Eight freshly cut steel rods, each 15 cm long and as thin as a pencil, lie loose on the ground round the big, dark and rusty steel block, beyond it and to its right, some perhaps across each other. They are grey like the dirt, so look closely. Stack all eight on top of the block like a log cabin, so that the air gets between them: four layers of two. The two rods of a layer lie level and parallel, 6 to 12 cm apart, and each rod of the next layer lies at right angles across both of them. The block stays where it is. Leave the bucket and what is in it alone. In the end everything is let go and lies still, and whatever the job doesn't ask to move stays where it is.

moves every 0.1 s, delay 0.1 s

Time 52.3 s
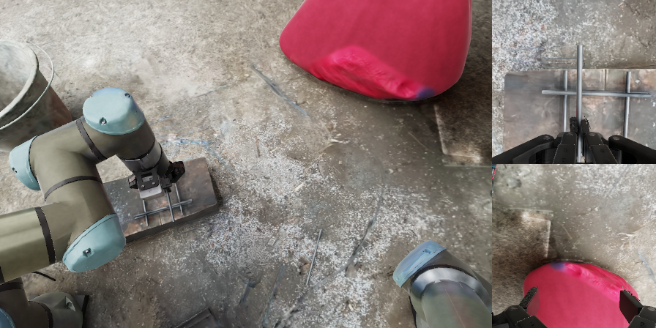C565 R631589325499588548400501496088 L444666309500600496405498468006

L452512502
L473514501
L486514501
L498512500
L499509500
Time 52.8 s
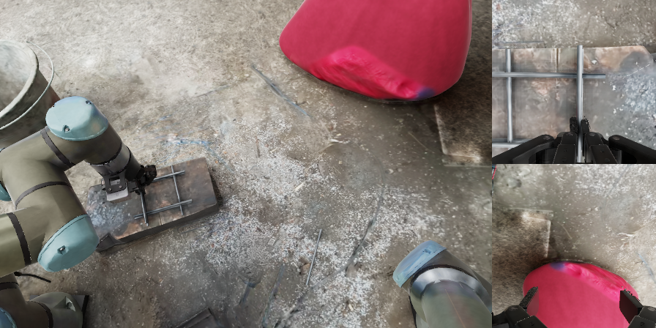C565 R631589325499588548400501496088 L428672309499600497405498469006

L500504500
hold
hold
hold
L500500500500501500514
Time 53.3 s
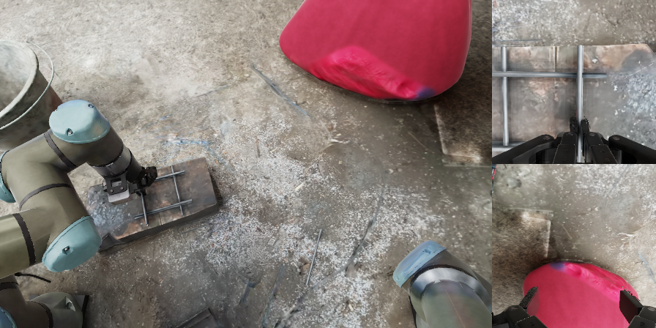C565 R631589325499588548400501496088 L428674309499600497405498469006

L500499500500501500513
L503489499500501500527
L506479499500500500519
L528475493500502500514
L547479488500505499500
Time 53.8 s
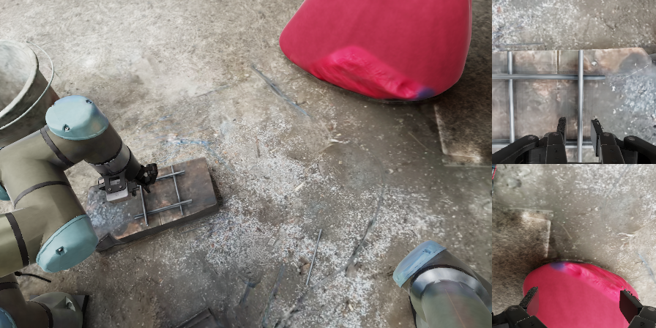C565 R631589325499588548400501496088 L430670308498600496405497470031

L565486482501508499500
L568490481501510498500
L571495479501511498500
L572496480500512498500
L572499480500513498500
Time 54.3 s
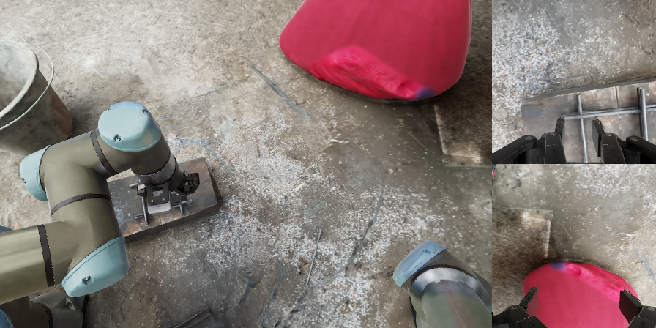C565 R631589325499588548400501496088 L455664302500600498402500481033

L572500480500513498500
L571502480501514498500
L572503480501514498500
L572506480501515498500
L571508480501514498500
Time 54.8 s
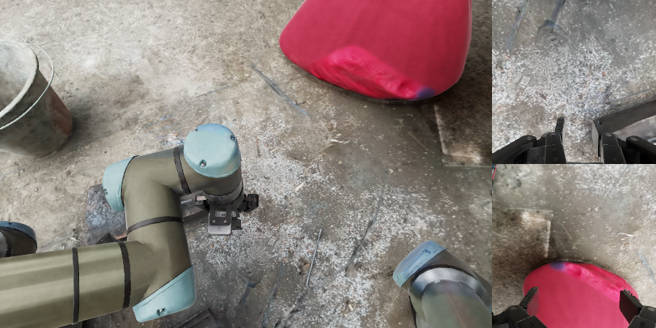C565 R631589325499588548400501496088 L491665292503600498400503504033

L571510480501514498500
L571512480501513498500
L570516480500512498500
L568519480500511498500
L562524482500510498500
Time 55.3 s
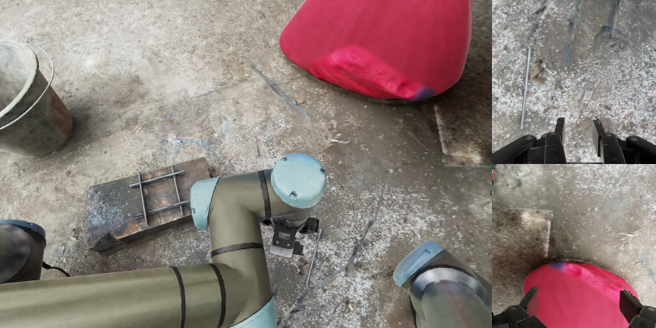C565 R631589325499588548400501496088 L524670283506600499403506525033

L556527484500508499500
L541529489500505499500
L531529491500503499500
L515525495
L508519497
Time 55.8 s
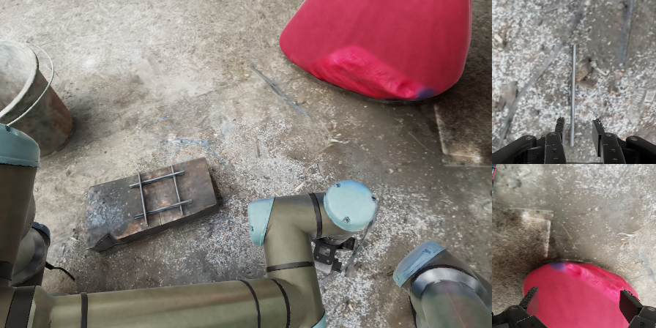C565 R631589325499588548400501496088 L544682278508600498406508534033

L502510500
L501505500
hold
hold
hold
L500507497500501501486
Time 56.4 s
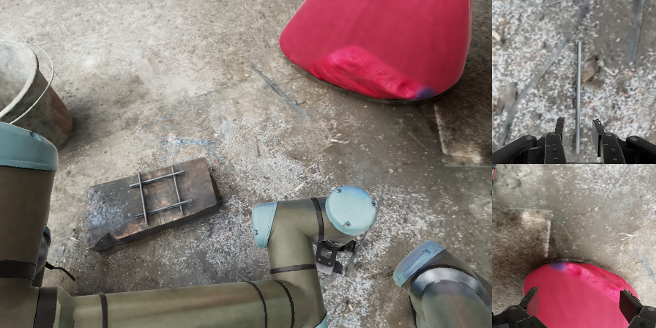C565 R631589325499588548400501496088 L545686277508600498406508534033

L499513494500501501486
L499516492499501501486
L498515493
L499512495
L499510496
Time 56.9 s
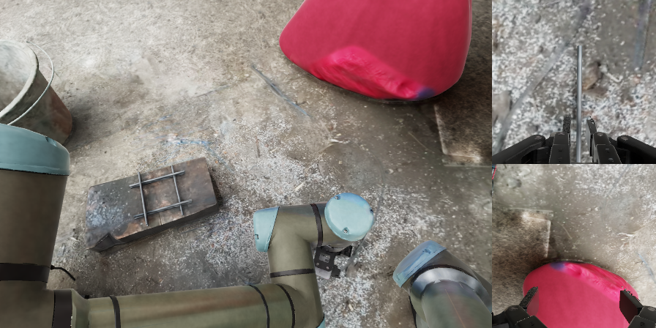C565 R631589325499588548400501496088 L545691275507600497407507535019

L500507498
L500506498
L500504499500500500481
L500503499500500500481
L499502500500500500481
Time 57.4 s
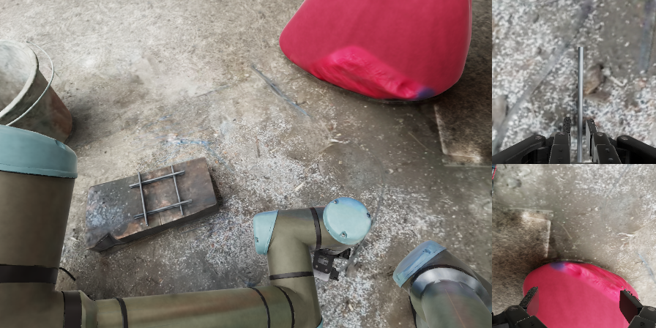C565 R631589325499588548400501496088 L545693274507600497407507535012

L499502500500500500495
L499502500500500500495
L499502500500500500495
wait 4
L498490500
L497479501
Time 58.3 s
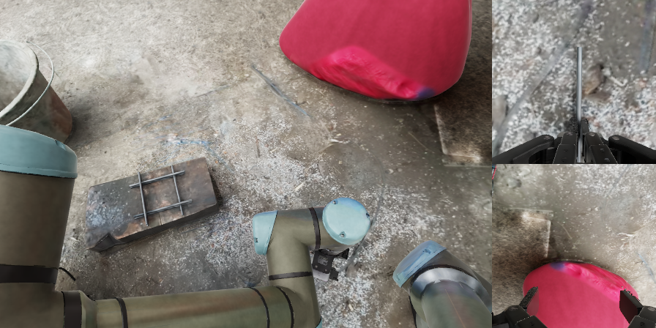C565 R631589325499588548400501496088 L545693274507600497407508535006

L486461506500497501495
L477451512500494501495
L458452520500490501495
L447460524500489501495
L438470528499487502495
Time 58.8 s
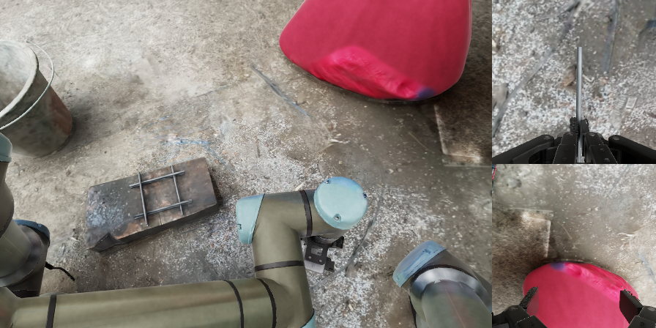C565 R631589325499588548400501496088 L534676279505600498404506527006

L437475528499487502495
L435481529499485502495
L434484529500485502495
L434488530500484502495
L433491530500484502495
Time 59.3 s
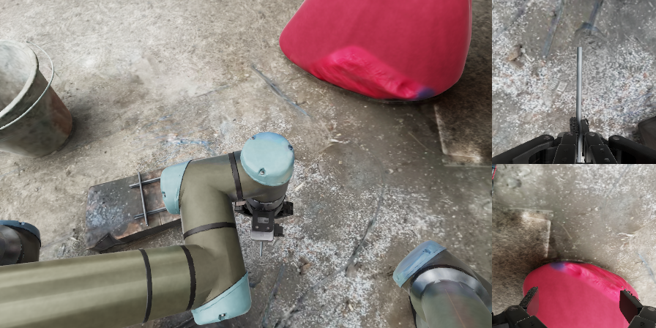C565 R631589325499588548400501496088 L505666292503600498400503505006

L433494530499484502495
L432496530499485502495
L433499530499486502495
L433501530500487502495
L436505529500489502495
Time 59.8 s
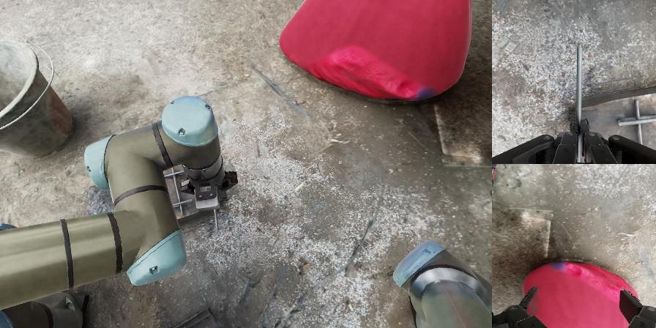C565 R631589325499588548400501496088 L474665305500600497402499481006

L439508527500491501495
L451513521500493501495
L461515517500495500495
L479516509
L490516504
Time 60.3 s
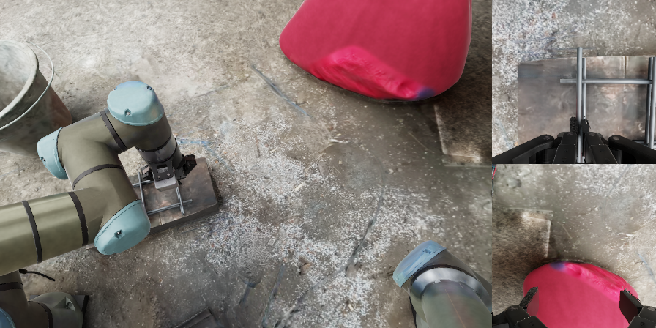C565 R631589325499588548400501496088 L451670315498600497405498469006

L499513500
L499510500
L499505500
L500502499
hold
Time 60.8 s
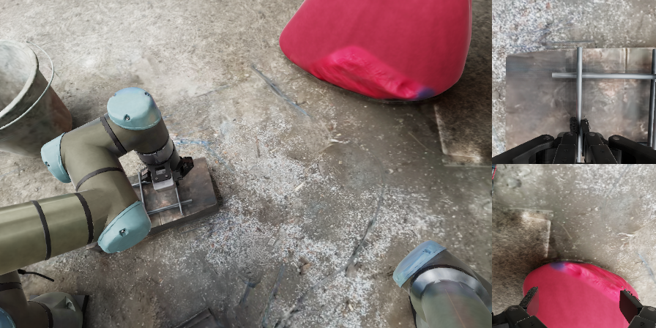C565 R631589325499588548400501496088 L449674316499600497405498469006

hold
L500500500500500500514
L500500500500500500514
L500488499500500500540
L500477499500500500540
